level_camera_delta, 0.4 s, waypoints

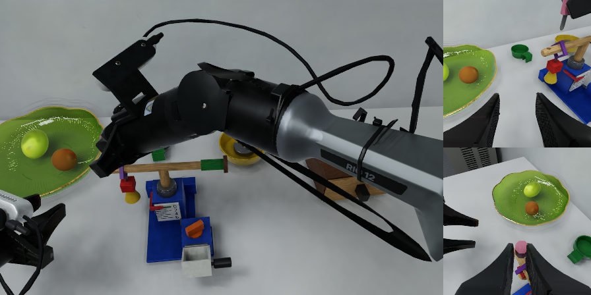R -163 353 356, -71 61 36, 47 2 88, 12. L -259 425 297, 36 36 86, 92 0 -39, 37. Camera 540, -2 72 69, 100 3 0

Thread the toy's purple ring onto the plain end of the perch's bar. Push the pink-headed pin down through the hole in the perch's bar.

R491509501503500501494 L501502497499500499501
